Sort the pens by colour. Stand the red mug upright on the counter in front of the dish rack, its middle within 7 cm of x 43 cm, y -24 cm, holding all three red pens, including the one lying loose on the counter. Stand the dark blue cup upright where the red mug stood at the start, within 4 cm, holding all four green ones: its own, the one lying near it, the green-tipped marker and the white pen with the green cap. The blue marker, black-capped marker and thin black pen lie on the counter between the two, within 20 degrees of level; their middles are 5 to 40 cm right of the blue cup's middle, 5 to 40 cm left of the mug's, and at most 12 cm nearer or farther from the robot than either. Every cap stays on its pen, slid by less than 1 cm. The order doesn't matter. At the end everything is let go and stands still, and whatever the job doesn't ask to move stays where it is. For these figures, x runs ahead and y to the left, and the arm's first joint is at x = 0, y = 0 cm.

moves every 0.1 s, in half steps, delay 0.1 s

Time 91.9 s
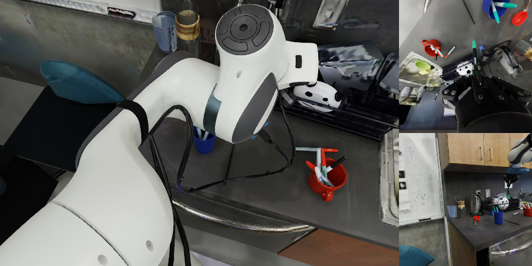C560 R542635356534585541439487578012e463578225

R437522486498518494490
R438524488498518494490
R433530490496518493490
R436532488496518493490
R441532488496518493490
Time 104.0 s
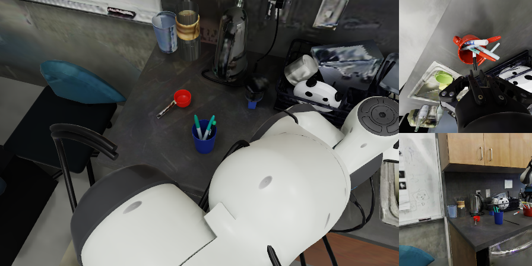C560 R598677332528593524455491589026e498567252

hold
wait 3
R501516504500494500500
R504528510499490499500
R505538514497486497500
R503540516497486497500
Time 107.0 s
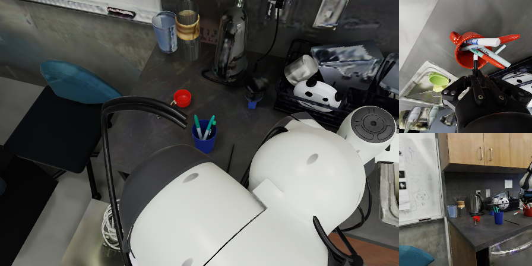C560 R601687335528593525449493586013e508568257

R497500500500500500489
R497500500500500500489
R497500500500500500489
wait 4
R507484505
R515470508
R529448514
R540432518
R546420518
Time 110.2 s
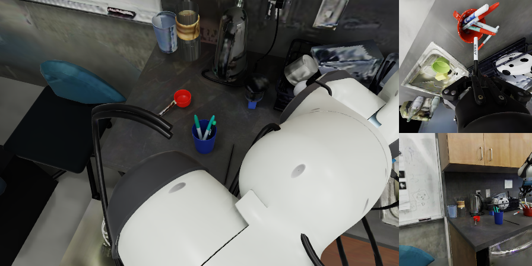C560 R611663340527593524448493585011e503567254

R442440423481484512490
R428436428482484510490
R427448445485486508490
R416470465484484509490
R409492476482482510490
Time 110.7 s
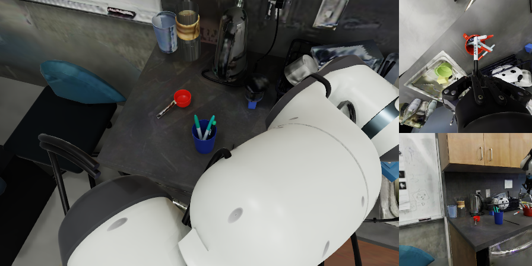C560 R600654329518597516441497581011e495567248

R426504486485486508490
R427512496485488508490
R422516500484488506490
R416518505484486506490
R410518508484486506490
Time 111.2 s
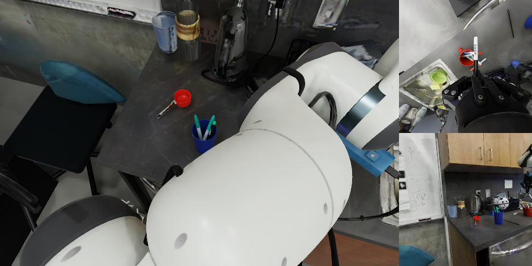C560 R585653329509599509433499574011e490567245

R409518509483488505490
R407518507483488505490
R436514503487494504490
R437514505487496504490
R435516505487496504490
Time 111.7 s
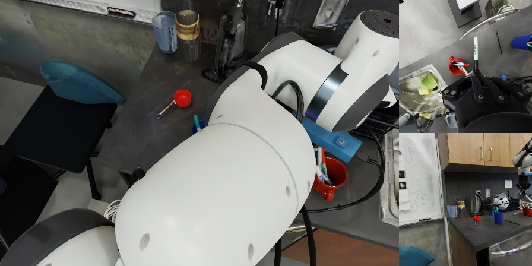C560 R567655331502600500425502566011e487568243

R420518510486494505490
R440514508489498502490
R436516509489498502490
R433518509487496504490
R421520511486494505490
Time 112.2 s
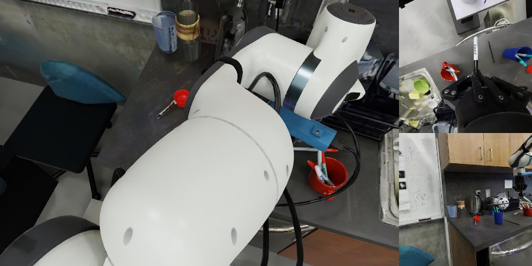C560 R555657333498600493420502560011e486568243

R421532520484492506490
R422544527483492507490
R440548526483494507490
R456562534481492509490
R467574541480490510490
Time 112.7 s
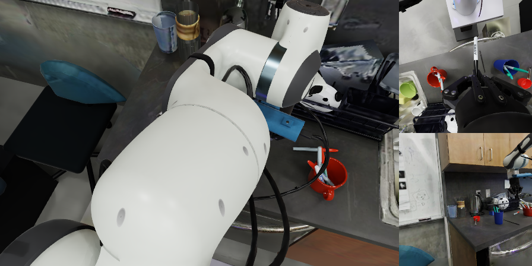C560 R539662336493598483415503552011e487567245

R482560537483494507490
R493566544483494507490
R504574547481492506490
R509570546484492503490
R513580550483492505490
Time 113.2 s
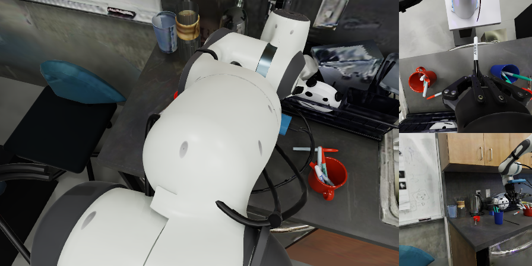C560 R533674341487596473411501545011e496567256

R517588555483490505490
R520588555484490503490
R519596558484490503490
R518598559484490503490
R517594558486490502490
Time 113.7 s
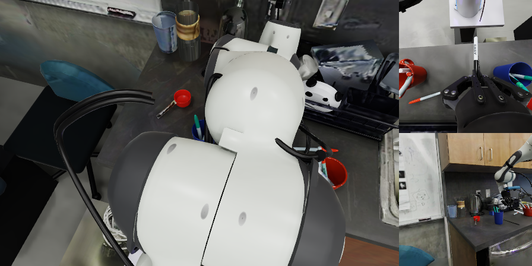C560 R534689347484591461407499537011e510571271

R514570549490494501490
R513562539493498498490
R514554531
R514548525499502493490
R514540522500502492490
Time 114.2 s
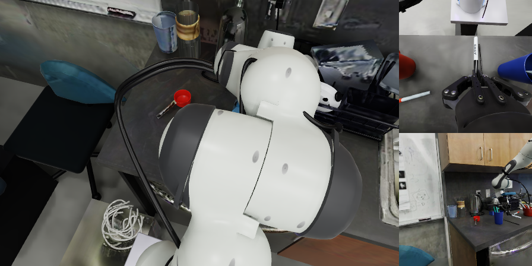C560 R534700351482588456406497533011e518577282

R513538521500504492490
R512536519502504490490
R513536518503504492490
R513536518503502492490
R513536515502502490490
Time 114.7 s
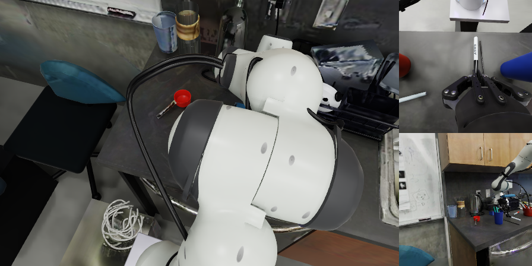C560 R534704352481588456406496533011e520578284

R515536514502502490490
R513534512502504490490
R512528513502504490490
R513522512503504492490
R513518512503504492490
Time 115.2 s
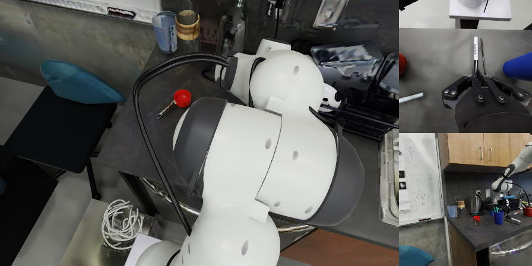C560 R534707352481588456406497533011e521579285

R513516512503504492490
R513516512503502492490
R509514510502502493490
R505512506
R501506504
